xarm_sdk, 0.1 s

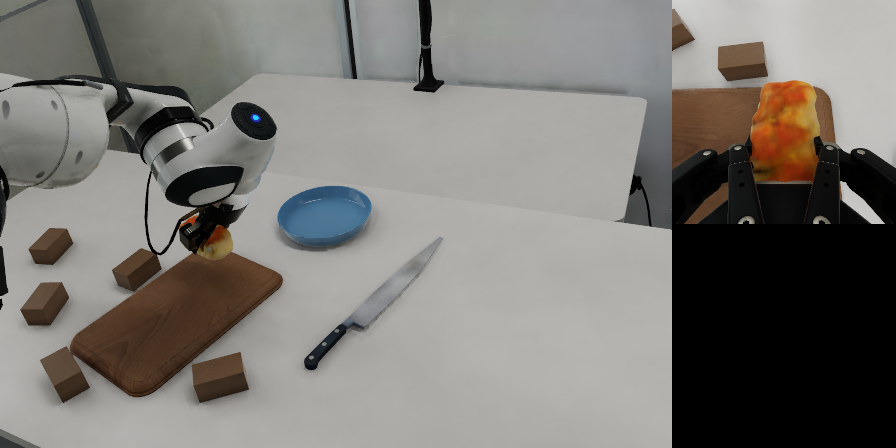R 618 138 98, 6 59 -81, 99 -14 -3, 51. Camera -18 -619 738, 67 49 -56, 51 -85 -12
arm.set_servo_cartesian([618.3, 138.1, 98.1, -177.9, -36.0, 80.6])
arm.set_gripper_position(494)

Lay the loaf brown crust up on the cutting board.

arm.set_servo_cartesian([582.6, 141.0, 73.9, -180.4, -35.1, 82.6])
arm.set_gripper_position(493)
